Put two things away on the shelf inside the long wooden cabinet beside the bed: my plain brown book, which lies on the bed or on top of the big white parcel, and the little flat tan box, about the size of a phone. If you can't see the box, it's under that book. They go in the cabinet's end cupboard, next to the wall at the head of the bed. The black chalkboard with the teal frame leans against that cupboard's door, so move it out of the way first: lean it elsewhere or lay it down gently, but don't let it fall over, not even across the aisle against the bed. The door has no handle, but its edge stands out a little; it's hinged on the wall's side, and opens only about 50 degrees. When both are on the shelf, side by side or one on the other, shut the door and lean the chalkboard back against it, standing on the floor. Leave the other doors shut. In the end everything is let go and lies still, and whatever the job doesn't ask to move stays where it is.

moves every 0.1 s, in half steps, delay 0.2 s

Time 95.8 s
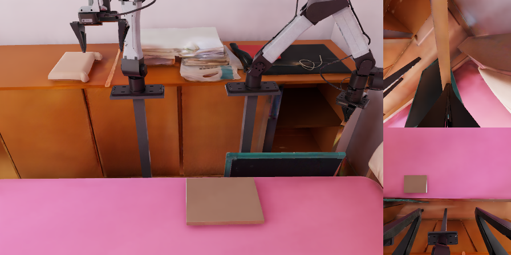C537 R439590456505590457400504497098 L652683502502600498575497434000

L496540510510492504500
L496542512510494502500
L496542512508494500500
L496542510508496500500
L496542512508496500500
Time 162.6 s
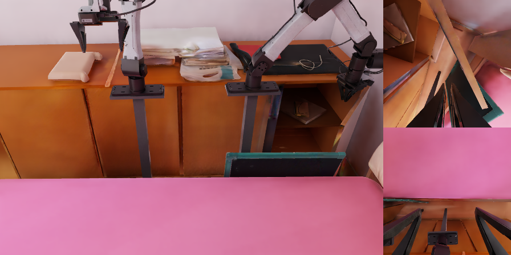C537 R439590456505590457400504497098 L661676527501600505537504407011

L493562388496492512495
L470578443498488516500
L468580485498488514500
L455560517498490512500
L439548530500492514500
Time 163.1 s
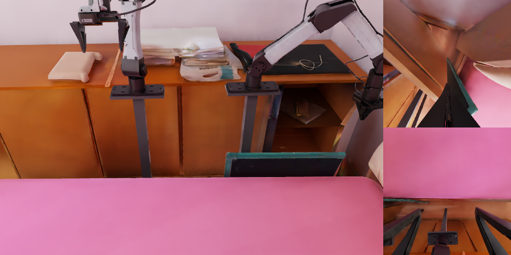C537 R439590456505590457400504497098 L667682501504600501532500405000

L423532542500494514500
L423510546498494512500
L412492559498496508500
L396482579498498510500
L385484595500500512500
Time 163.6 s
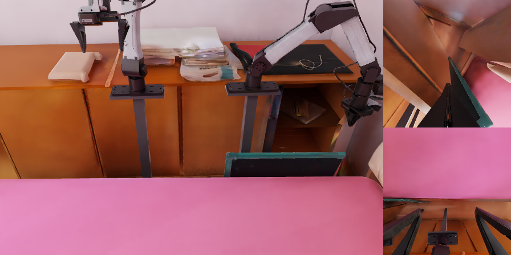C537 R439590456505590457400504497098 L659691506503600501536500407000

L383488604500502512500
L389492609500504512500
L395492611500506512500
L405492611500506512500
L411492611500508510500
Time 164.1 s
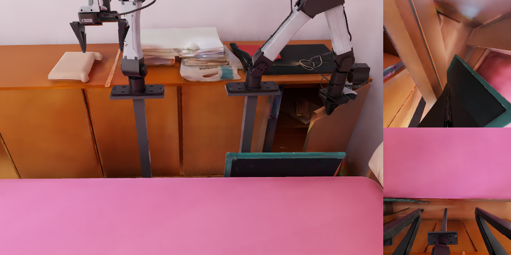C537 R439590456505590457400504497098 L642690526503600500539499408000

L421492612500510510500
L427492612498510510500
L435494604498510510500
L441494596498512510500
L448494576498512510500
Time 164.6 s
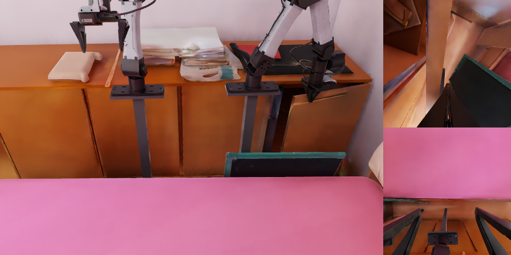C537 R439590456505590457400504497098 L632689550503600501541499409000

L456494563496512510500
L465496545496510512500
L467498531494510512500
L467502523492508514500
L467504521492506514500
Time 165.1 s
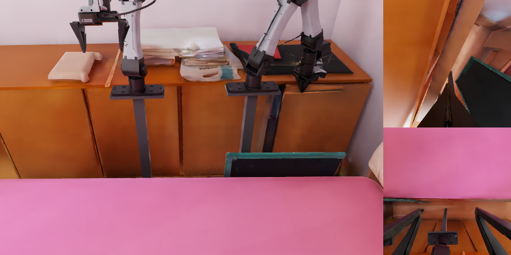C537 R439590456505590457400504497098 L628688568505600503539501408000

L465506519494500512500
L467506519500498512500
L467506519504496512500
L467506519504494512500
L467506519504494512500
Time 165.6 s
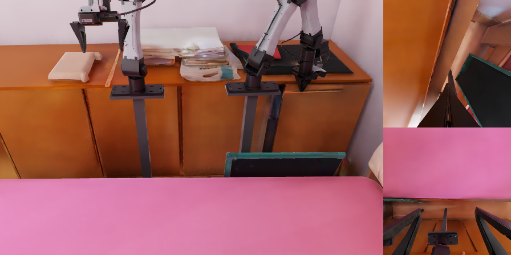C537 R439590456505590457400504497098 L628688568504600497533495406000

L467506519504494512500
L467506519504492512500
L467506519504492512500
L468498495506492512500
L469492471506492512500
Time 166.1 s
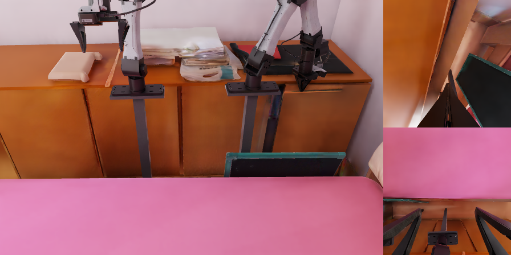C537 R439590456505590457400504497098 L628688568504600497533495406000

L468464443506492512500
L470434419502494510500
L469422387496496516514
L456430365491496526507
L419466335491500546507
L390488319494502560500
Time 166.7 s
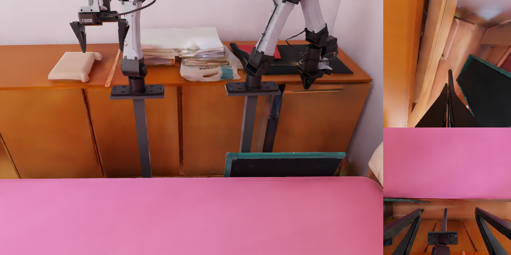C537 R439590456505590457400504497098 L630679558505600504531502405006

L374496316502504562511
L365494324510506560509
L363494338518506553512
L367490346523506543508
L373484350523504527512
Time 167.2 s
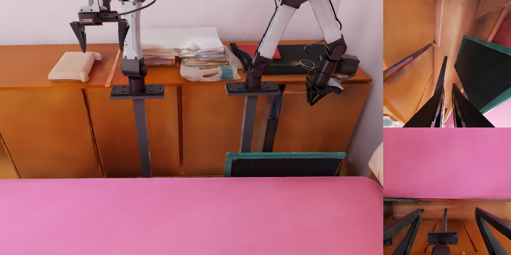C537 R439590456505590457400504497098 L622677524487599505516507402017

L376482356523504517508
L378484362520500505511
L382486368518498497508
L382496376514494486512
L386508382513492478508
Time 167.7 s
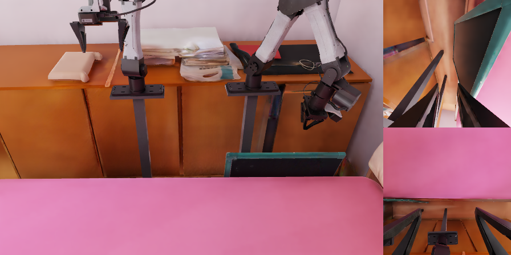C537 R439590456505590457400504497098 L603676483486598517493516402036

L410538433513488482506
L443562478512484484500
L477550521514480492500
L495528538516482496500
L493506540514488500500
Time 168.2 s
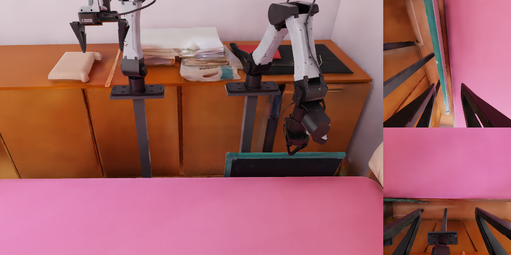C537 R439590456505590457400504497098 L585682458500599515490515402047

L489502542516492502500
L487500546518494505500
L487500548518496505500
L487500546518498505500
L489498538516498504500
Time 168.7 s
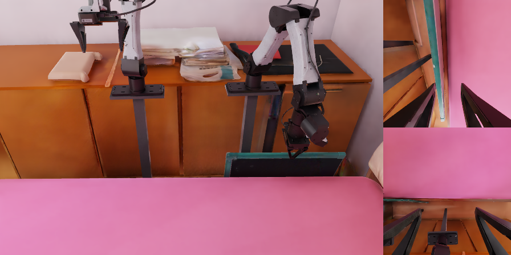C537 R439590456505590457400504497098 L586684457502599513496513401047

L491496524510500504500
L496496514506500502500
L498498508
hold
hold
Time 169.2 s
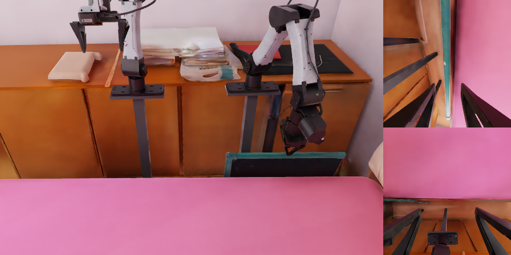C537 R439590456505590457400504497098 L585684462500598521497521402047

hold
L500500496
L500500496
L500500496
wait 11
L498518502
L496538504502500500500
L496556508
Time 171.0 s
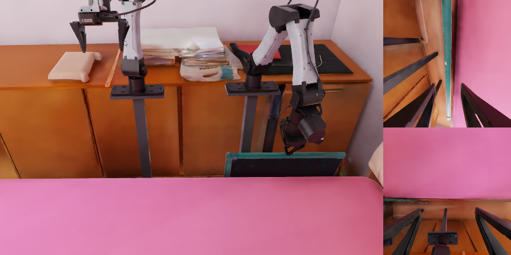C537 R439590456505590457400504497098 L584685463500598521497521402047

L494564510
L496552510
L498542504
L500536502
L498538506
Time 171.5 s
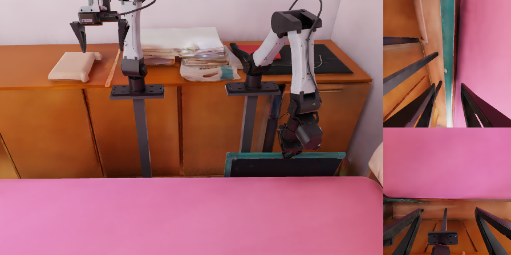C537 R439590456505590457400504497098 L584692464500598522496522402047

L496536510
L498530508
L498526506502498500493
L498526508502498500493
L498530510504498500495
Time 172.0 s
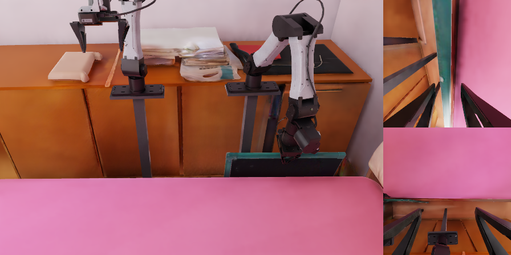C537 R439590456505590457400504497098 L584697464500598520497520402046

L498530512
L498524510504500502479
L498516508504498500479
L498512508502498500489
L498512508
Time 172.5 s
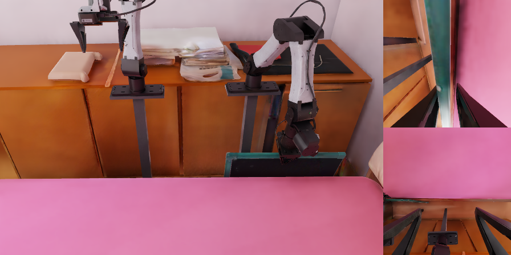C537 R439590456505590457400504497098 L584700465500598521497520402026

L498510508
L498510508
L500508508504500502480
L500506508504500502480
L500504504502500500488
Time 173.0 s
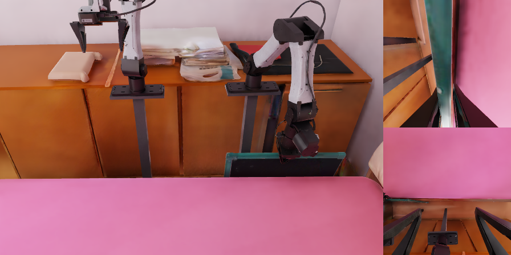C537 R439590456505590457400504497098 L584701465500598521497521402017

L500504504502500500488
L500504504502500500487
L500504504
L500504504
L500504502
L500504502
L500504504
L500504504
L500504504
L500504502
L499498528496500500490
L500492552492500502490
L502486570486500502490
L502484576484502502490
L504482576482502501490
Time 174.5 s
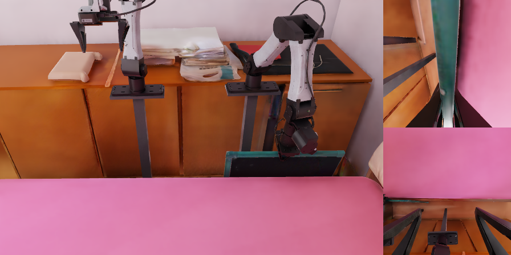C537 R439590456505590457400504497098 L584700469500598518497518402013

L504478576482502501490
L508472572482502501490
L514468566482502499490
L541462545486504500490
L565460522488508498490
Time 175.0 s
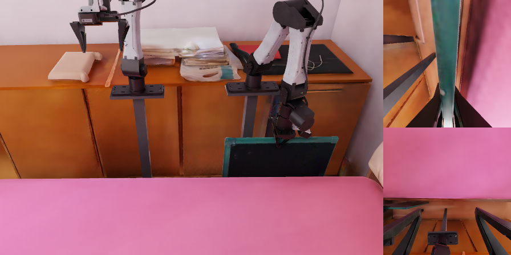C537 R439590456505590457400504497098 L584698486499600507500507400013

L562466494488510496490
L575466480486514492490
L587464477486514490490
L585466479486512492490
L592468489490510492490
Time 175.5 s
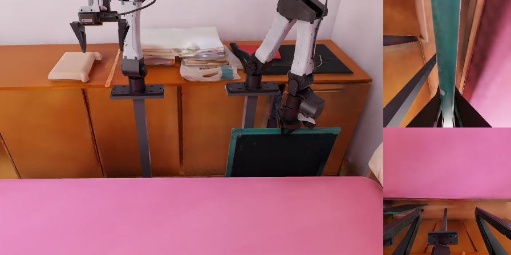C537 R439590456505590457400504497098 L591696495496600507503507400013

L592474497494512494490
L594478505496512496490
L566482506498512498490
L564482508500512498490
L568480508500512498490
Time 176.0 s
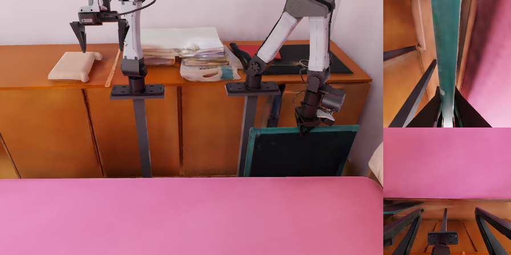C537 R439590456505590457400504497098 L608694494498600501503501400013

L586480511500510500490
L572478504496508498490
L578476506496508494490
L584474509496510492490
L588474511496508494490
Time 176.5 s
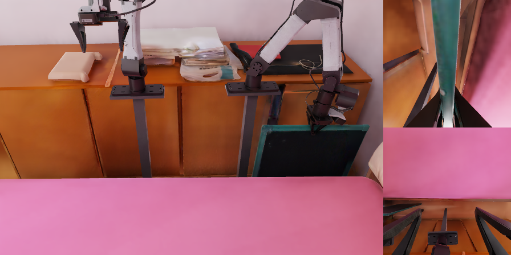C537 R439590456505590457400504497098 L620695499495600502503503400013

L587474529496508494490
L583470543496508494490
L565470538498508494490
L552470550498508494490
L542472557498510496490
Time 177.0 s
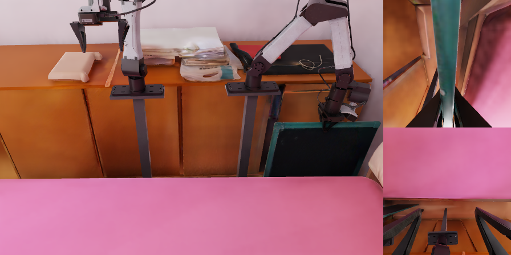C537 R439590456505590457400504497098 L635696505497600501503501400013

L536472553498510496490
L530472563498510496490
L528470567498510494490
L528468569498512492490
L526468575498510490490
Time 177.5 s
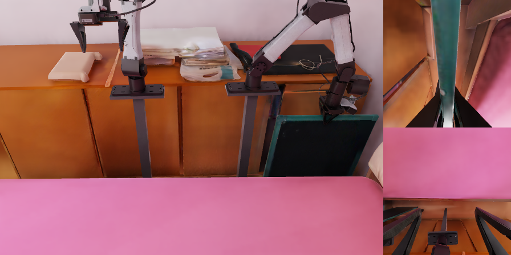C537 R439590456505590457400504497098 L639696517495600501503501400013

L524468579498512490490
L522468579498512490490
L522468579502510490490
L522470573504508490490
L522470559504510490490
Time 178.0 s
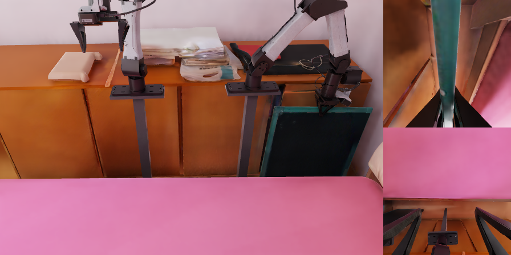C537 R439590456505590457400504497098 L639696534494600498503498400013

L525470545502510490490
L527470529500510490490
L529470521500510490490
L529472519500508490490
L531472521500506490490
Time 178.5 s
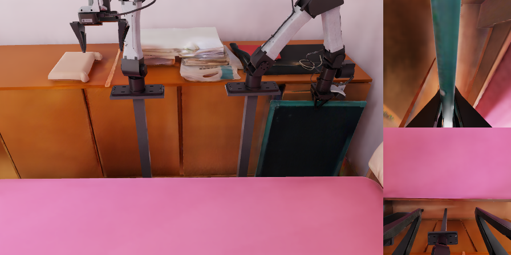C537 R439590456505590457400504497098 L638696544494600500502500400013

L531474523500506490490
L531474523500504490490
L531474523500504490490
L529476521500504490490
L529476517502504490490
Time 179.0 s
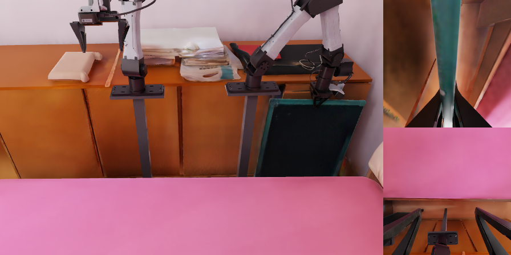C537 R439590456505590457400504497098 L638696547494600499500499400013

L530476513502504488490
L532474509502504490490
L532474509502504490490
L532474509502504490490
L532474509502502488490
L530476509502502490490
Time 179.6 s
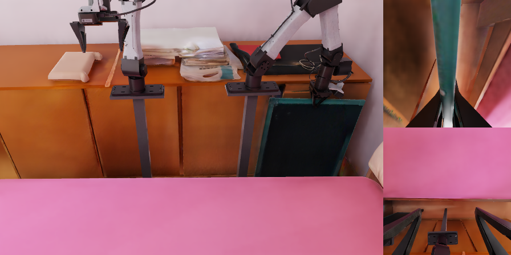C537 R439590456505590457400504497098 L638696548494600498500498400013

L524478507502502490490
L520480505502502492490
L514482502502500494490
L510484502
L510484500
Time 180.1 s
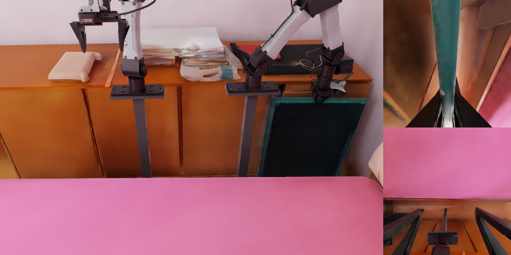C537 R439590456505590457400504497098 L640695550496600499498499400013

L508488500
L506494500
L504500500
hold
hold
